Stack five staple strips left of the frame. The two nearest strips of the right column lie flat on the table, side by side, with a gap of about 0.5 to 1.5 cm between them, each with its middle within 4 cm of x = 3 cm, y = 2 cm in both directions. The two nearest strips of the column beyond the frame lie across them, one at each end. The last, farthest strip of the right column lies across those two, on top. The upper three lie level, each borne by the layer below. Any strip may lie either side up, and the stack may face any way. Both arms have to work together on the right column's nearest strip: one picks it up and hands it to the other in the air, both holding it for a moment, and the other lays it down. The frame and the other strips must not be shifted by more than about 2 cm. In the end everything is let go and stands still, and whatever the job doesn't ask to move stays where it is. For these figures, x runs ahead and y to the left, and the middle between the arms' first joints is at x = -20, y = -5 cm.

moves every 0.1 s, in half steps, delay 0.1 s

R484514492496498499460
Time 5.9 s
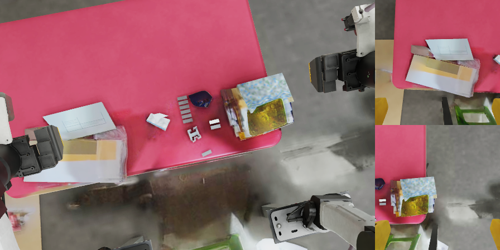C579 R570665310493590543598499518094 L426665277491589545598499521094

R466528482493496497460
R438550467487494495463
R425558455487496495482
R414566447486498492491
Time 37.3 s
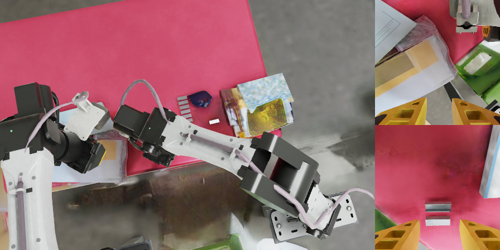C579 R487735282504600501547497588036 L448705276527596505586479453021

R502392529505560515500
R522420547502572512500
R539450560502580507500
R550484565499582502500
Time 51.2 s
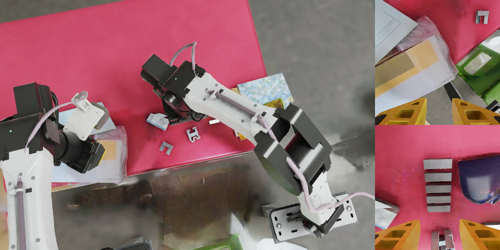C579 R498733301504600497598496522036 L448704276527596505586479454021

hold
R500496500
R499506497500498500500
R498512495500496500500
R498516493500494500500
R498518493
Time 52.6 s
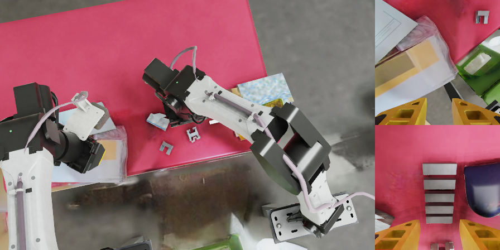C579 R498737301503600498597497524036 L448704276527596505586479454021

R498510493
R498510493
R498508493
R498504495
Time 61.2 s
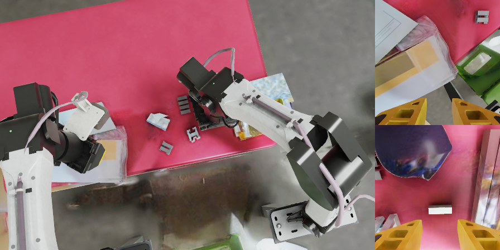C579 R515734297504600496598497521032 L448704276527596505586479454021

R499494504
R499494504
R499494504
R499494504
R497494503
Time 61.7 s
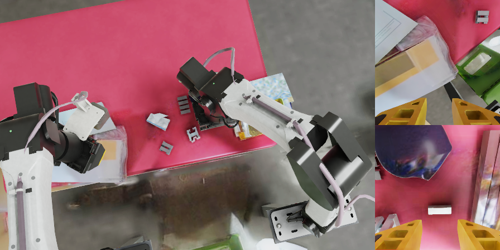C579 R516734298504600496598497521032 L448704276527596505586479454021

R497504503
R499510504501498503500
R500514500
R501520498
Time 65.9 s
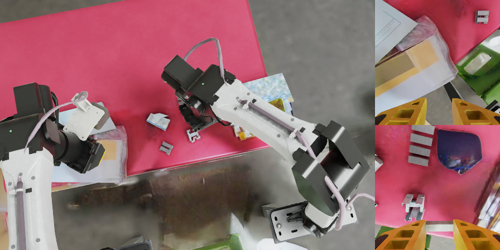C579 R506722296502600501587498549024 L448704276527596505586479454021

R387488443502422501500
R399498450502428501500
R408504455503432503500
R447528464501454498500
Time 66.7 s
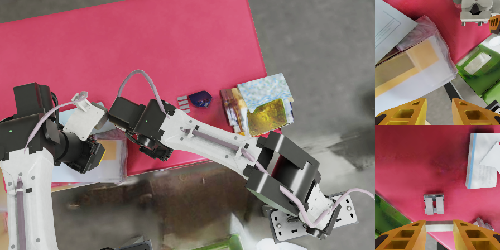C579 R486730283505600501549497587024 L448704276527596505586479454021

R496498494
R495498496
R495498496
R495498496
R497498497
R496498499
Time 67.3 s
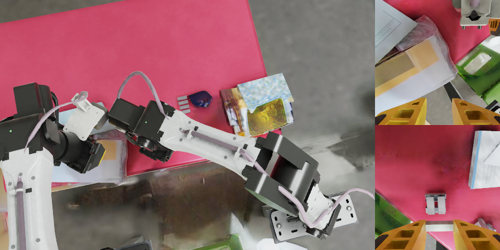C579 R486730283505600500548497588024 L448704276527596505586479454021

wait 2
R497496501
R497496501
R497496501
R497496501
R497496501
R499496502
hold
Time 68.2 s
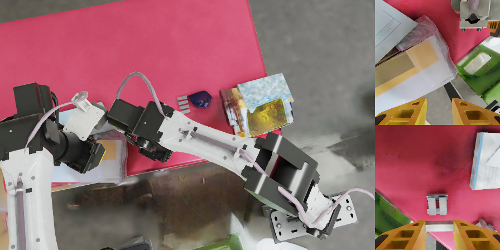C579 R486730283505600501547497588024 L448704276527596505586479454021

hold
R500510500
R498518499
R501522498500498500500
R504526495
R509530493
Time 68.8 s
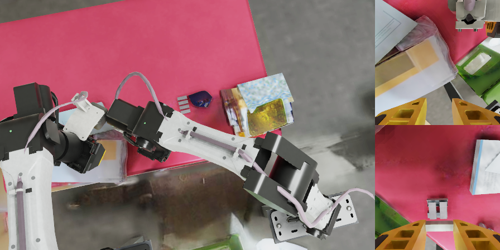C579 R484730283503600501547497588024 L448704276527596505586479454021

R514534493
R514534493498498495500
R514532493498500495500
R514528493
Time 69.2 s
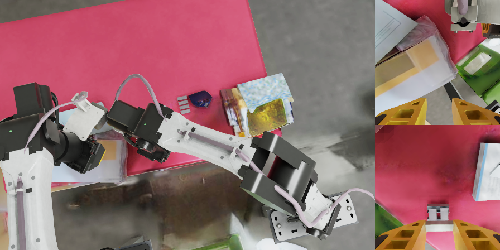C579 R484733283502600502547497588024 L448704276527596505586479454021

R514524493
R514522493
R514520493
R514520493
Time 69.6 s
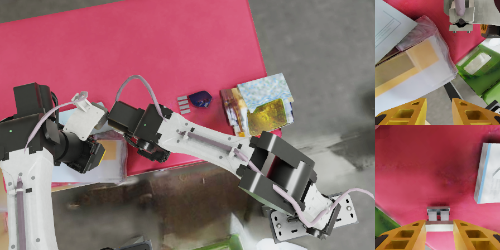C579 R484734283503600502547497588024 L448704276527596505586479454021

R514518493
R513518494
R510514495
R505508498
R503504499
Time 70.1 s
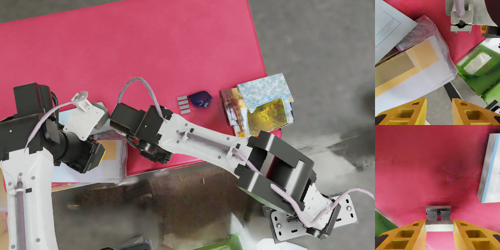C579 R485736282504600501546497588024 L448704276527596505586479454021

hold
hold
hold
R500500500500500500515
R500500500500500500515
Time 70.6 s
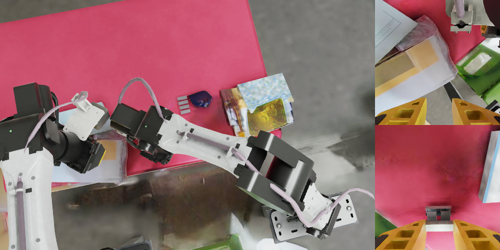C579 R486736282505600501546497588026 L448704276527596505586479454021

R500500500500500500509
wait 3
R490472505502500505500
R480446512504500512500
R479424511506500513500
R473402513507500516500
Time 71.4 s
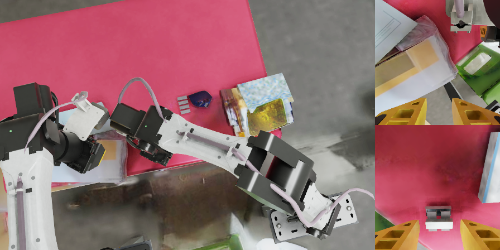C579 R485735282504600501546497588038 L448704276527596505586479454021

R490384515507500516500
R503368520507500516500
R531380519506502513500
R551402518505500510500
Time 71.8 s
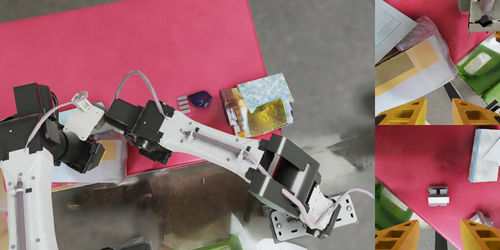C579 R487725282505600501546497589038 L448704276527596505586479454021

R558434521502502505500
R558462516498500499500
R535476509
R522476504
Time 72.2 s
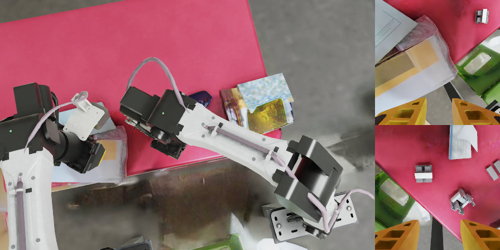C579 R494718285505600501546497589038 L448704276527596505586479454021

R510472502
R509472504
R509470504502502505500
R509470504502502505500
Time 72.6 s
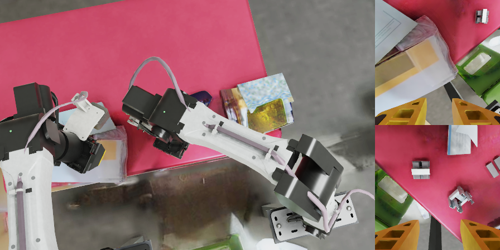C579 R495718285506600500545497589038 L448704276527596505586479454021

R507474505502502505500
R503482503
R502494501
hold
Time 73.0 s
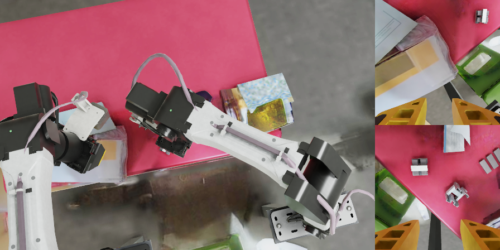C579 R496715285504600501546497589038 L448704276527596505586479454021

hold
hold
hold
hold
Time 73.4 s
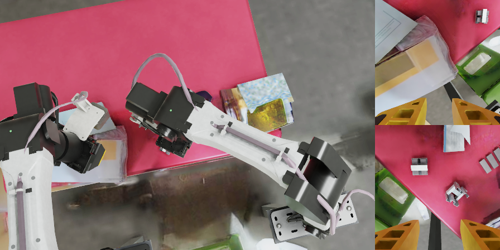C579 R496715285504600501546497589038 L448704276527596505586479454021

hold
hold
hold
hold
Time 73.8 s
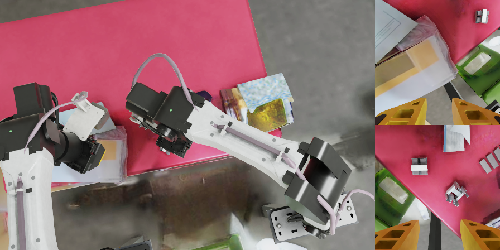C579 R496715285504600501546497589038 L448704276527596505586479454022

hold
hold
hold
hold
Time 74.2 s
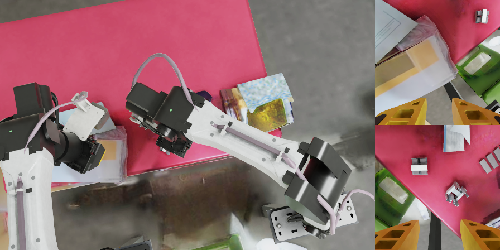C579 R496715285504600501546497589038 L448704276527596505586479454022

done
